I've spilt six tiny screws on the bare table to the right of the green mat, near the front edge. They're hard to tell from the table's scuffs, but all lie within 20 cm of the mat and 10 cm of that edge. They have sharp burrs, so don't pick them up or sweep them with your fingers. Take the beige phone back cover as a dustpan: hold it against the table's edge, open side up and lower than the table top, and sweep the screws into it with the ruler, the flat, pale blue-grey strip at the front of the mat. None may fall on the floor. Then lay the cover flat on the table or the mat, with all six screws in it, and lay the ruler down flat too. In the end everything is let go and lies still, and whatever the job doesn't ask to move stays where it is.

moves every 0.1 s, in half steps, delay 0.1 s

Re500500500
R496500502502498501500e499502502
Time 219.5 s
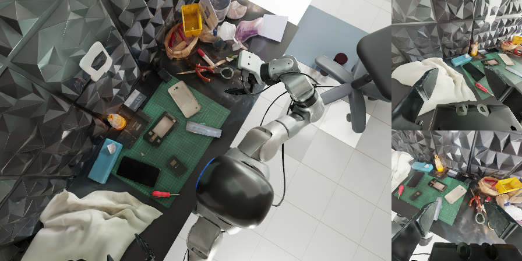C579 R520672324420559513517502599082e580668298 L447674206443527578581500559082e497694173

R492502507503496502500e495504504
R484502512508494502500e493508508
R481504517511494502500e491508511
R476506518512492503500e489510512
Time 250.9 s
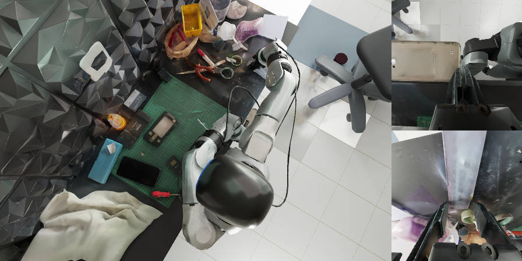C579 R557730362481597517434501425041e557661315 L542735283534592479449499414001e499669261

R501514494502500504490
R493514492503502506490
R482508483501500505490
R475504476
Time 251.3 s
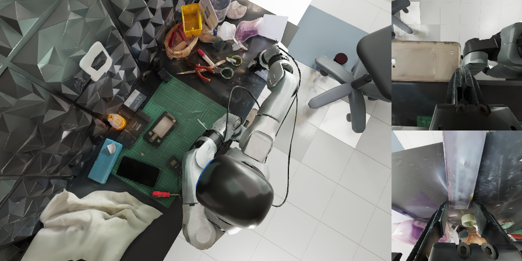C579 R558732361481596519434502425041e558660315 L542735283534592479449499414001e499669261

R466506462
R464504454500500504490
R461506447
R457506447
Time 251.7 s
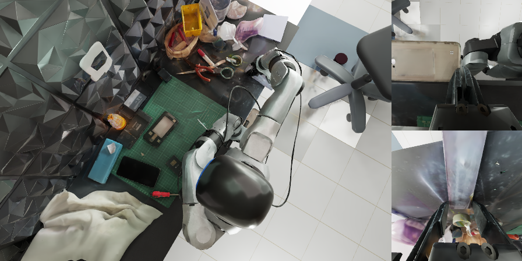C579 R553732354480596519434502425041e559654314 L542735283534592479449499414001e499669261

R457506447
R460506445
R463506444498502503490
R465506445
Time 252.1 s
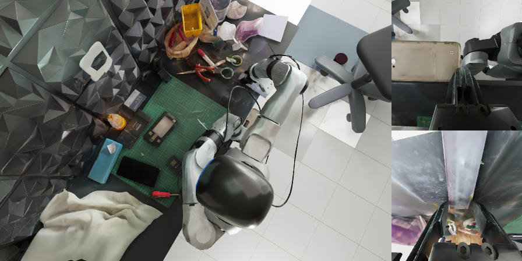C579 R547732346479596520434502425041e559648312 L542735283534592479449499414001e499669261

R465504445
R466504443
R477504459
R477504464498500503490
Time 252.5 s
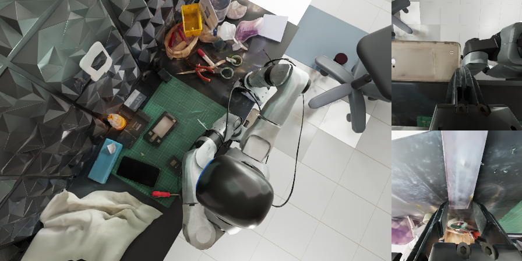C579 R542732338479596520434501425041e558645311 L542735283534592479449499414001e499669261

R478504466
R475504463
R483504474
R485502475
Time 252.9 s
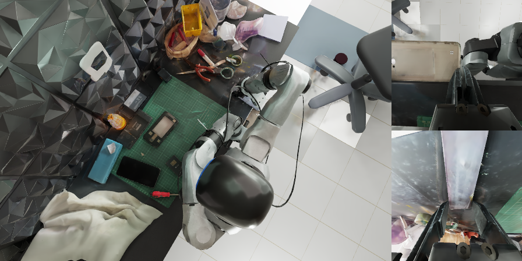C579 R539732334479595521434502425041e558644311 L542735283534592479449499414001e499669261

R486502476
R485502475
R484502479
R484502479
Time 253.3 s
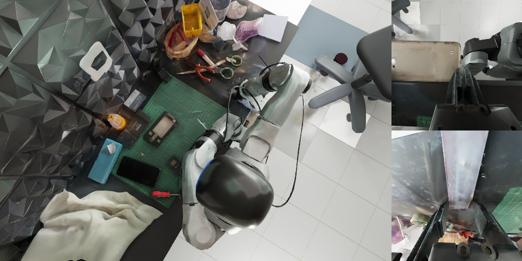C579 R538732332479595521434502425041e558644311 L542735283534592479449499414001e499669261

R485502478
R485502478
R488502481
R491502488
